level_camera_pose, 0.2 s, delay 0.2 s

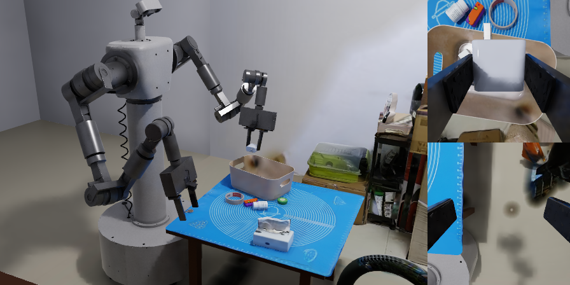R -88 748 1353, 23 97 -11, -37 -1 -93, 94. L 183 709 1886, -14 97 -22, -83 1 55, 47. Camera 931, 0 34 94, 100 0 0
R478687588523597489463499407094 L546677722486597478417501555047

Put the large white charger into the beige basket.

R478687588524597489463499407094 L548707720485596477416500554004
